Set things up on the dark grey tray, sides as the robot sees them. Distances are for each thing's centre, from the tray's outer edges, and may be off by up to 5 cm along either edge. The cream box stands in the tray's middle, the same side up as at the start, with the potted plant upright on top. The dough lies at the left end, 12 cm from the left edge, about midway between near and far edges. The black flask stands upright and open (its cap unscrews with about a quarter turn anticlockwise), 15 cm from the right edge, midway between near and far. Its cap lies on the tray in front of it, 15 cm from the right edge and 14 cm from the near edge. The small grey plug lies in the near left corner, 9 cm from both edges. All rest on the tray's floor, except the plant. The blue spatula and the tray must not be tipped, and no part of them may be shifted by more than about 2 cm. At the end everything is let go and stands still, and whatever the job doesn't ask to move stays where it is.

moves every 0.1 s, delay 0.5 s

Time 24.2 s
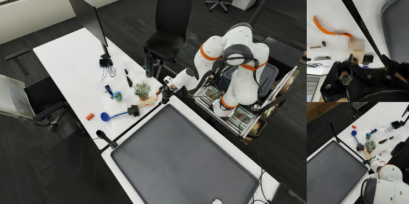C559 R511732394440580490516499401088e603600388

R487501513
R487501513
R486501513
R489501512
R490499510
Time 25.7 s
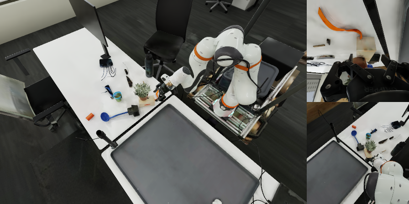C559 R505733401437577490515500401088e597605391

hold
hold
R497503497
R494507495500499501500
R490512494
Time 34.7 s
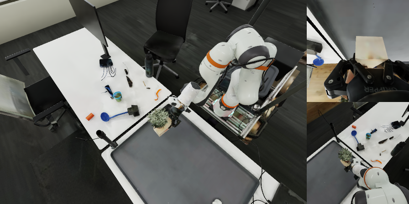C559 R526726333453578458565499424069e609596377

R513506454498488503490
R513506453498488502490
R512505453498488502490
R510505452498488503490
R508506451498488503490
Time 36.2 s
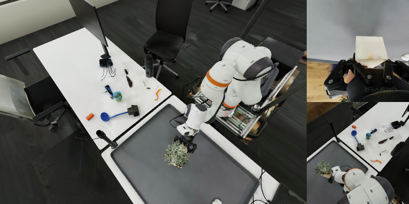C559 R549732286475578442591499459069e602601363

R495511483499497502490
R495512485498498502490
R494513488498499502490
R494512490498499502490
R493512491498499503490
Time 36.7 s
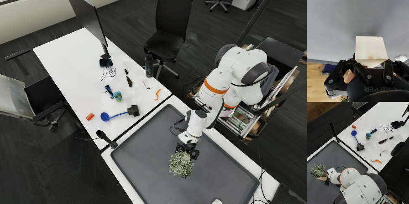C559 R553736277480578441594499466069e599605359

R493511492498499503490
R492510492497499503490
R493509492497500503490
R492507492497500503490
R492505493497500503490
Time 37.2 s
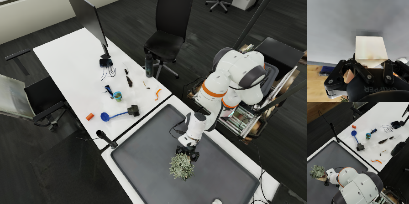C559 R553740275481578441595498468069e596607357

R493505493498499502490
R493504494
R493504494
R494504494
R495504495
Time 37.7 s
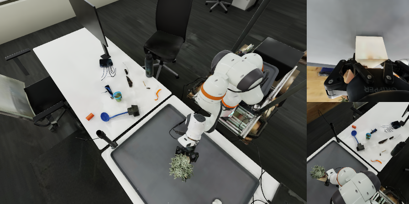C559 R553742275481578440595499467069e595609356

R496504496
R498503497
R499502498
hold
hold
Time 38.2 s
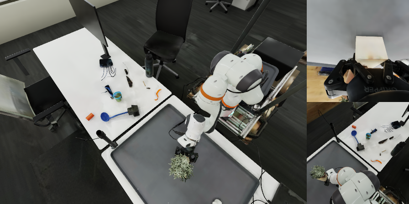C559 R552743274480577440595499468069e594610355

hold
hold
hold
R501501501501500500519
R501501501501500500519
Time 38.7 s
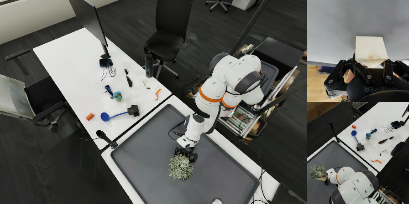C559 R551743273480576439595500468069e593611354

R501501501501500500519
R502502502501500500513
R502503504
R502503505
R502503505
R502502505
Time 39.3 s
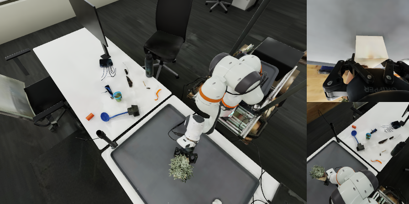C559 R551743272479576438595500468085e593611354

R503502504
R503501503
R502500502
hold
R501495504
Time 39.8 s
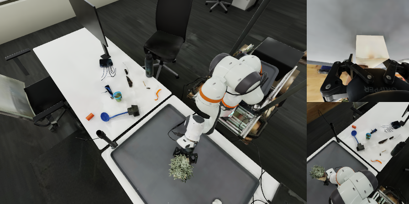C559 R551743273479576439595500468088e593611354

R502491506
R503486510
R504482513
R505478515
R506476515
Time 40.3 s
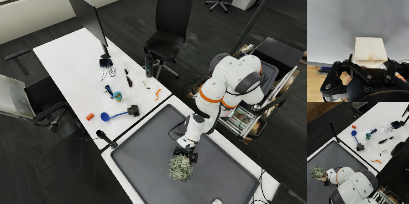C559 R552744273480577439595500468088e594611354

R507475516500501499500
R507475516
R507477515500503498500
R507479515500503498500
R506484510500503498500
R506488506
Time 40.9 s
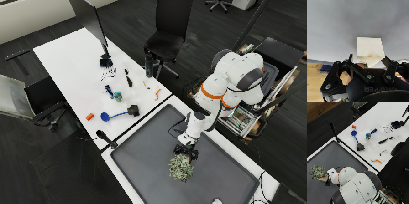C559 R552739278479576439595502469088e596608357

R505491502
R505492500
R504493500
R503493500
R502494501
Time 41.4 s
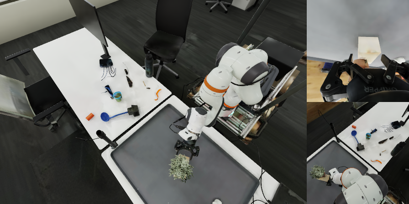C559 R553735282478577440594502467088e600604361

R501495501
R501497500
hold
hold
hold
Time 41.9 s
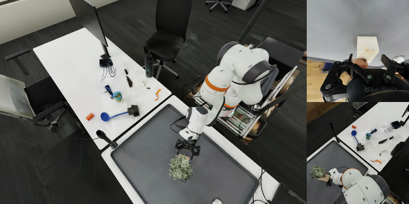C559 R554734282478577440594500466088e601602361

hold
R498499506500501500500
R496496512500503500500
R491491525501508500500
R487486536501513500500
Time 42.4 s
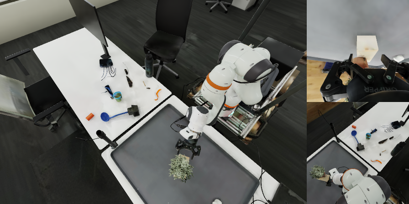C559 R554733283478577440594500466088e603601363

R487485539502515500500
R485484543502518500500
R484484544503520500500
R488488533502515500500
R486489534502516500500
R483489537502518499500
R479490544502522499500
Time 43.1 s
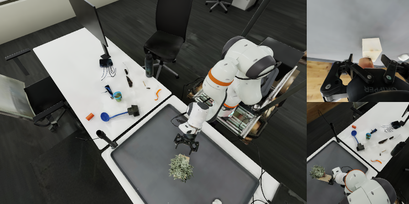C559 R550730293472578444589499454088e607598365

R478489547502523499500
R478488548502523499500
R479488548502523498500
R479488548502523498500
R479488548502523498500
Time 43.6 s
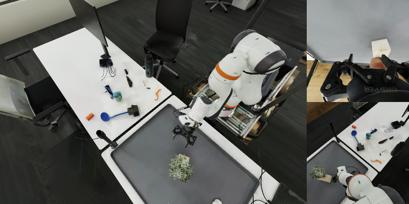C559 R544726306462580453577500436088e615593368

R479487548502522498500
R480487547502521498500
R481487548501521498500
R481487548501521498500
R482487548501520498500
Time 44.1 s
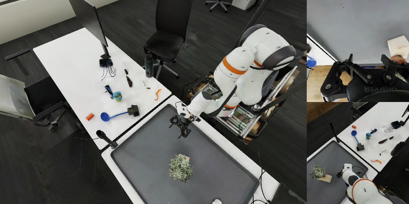C559 R536723323453582468556500417088e623590371

R483487548501518497500
R483487547502517497500
R481486547502516497500
R479484546501517497500
R478484544500517497500
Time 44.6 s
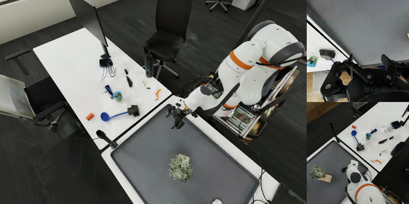C559 R529719340449584483531499405088e631588373

R483488529500512498500
R483488529499511497500
R483488531499511496500
R481486537499513495500
R483488527499509496500
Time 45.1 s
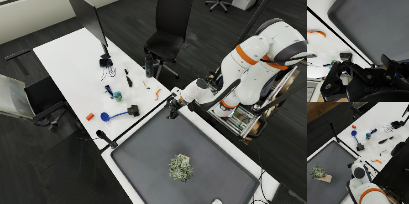C559 R524714359450587496510501400088e636587374

R483487529499509496500
R483487532498510495500
R481486539498511494500
R483489530498508496500
R482488532498507495500
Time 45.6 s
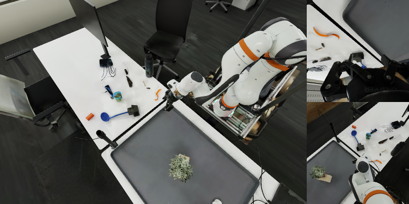C559 R520710372454589503495501400088e639587375

R483489533498507494500
R482487539498507492500
R482490531498504494500
R481491533498504494500
R480493534497504493500
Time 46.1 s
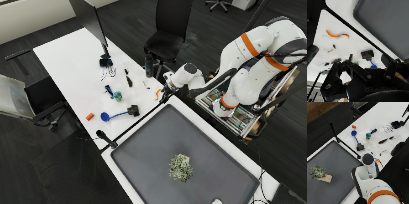C559 R516705384460591508481500402088e640586377

R479492539496505492500
R479496531497503493500
R478495533497502493500
R478496534496502493500
R477494539495503492500
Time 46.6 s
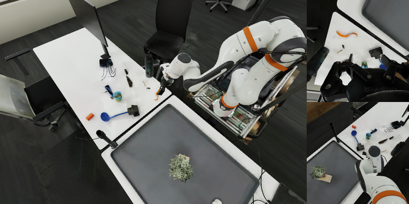C559 R514699397468594511470501404088e639587378

R478497531496502494500
R477496533496501494500
R476496534496501494500
R476494539495502493500
R477497531496500495500
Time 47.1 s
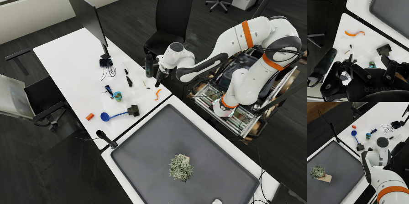C559 R512694410477597511462501407088e635587380

R476498533495500495500
R476498534495500495500
R475496540495501494500
R476499532496500496500
R475499534496499496500
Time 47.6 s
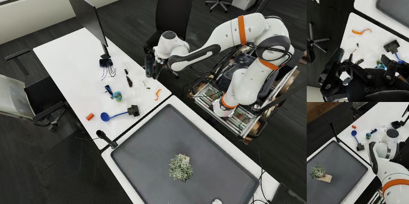C559 R509688424485598510456502410088e628588383

R475499535495499496500
R474497540495500496500
R476500532496499497500
R475501534496498498500
R474501535496498498500
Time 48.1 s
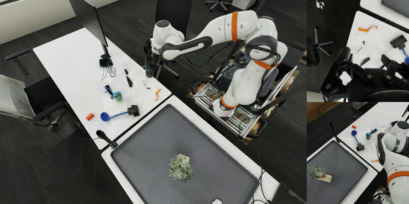C559 R507684437491599508451502413088e621591386

R473499541495499498500
R475502532496498498500
R474502535496498498500
R473503536497498498500
R472502540496498499500
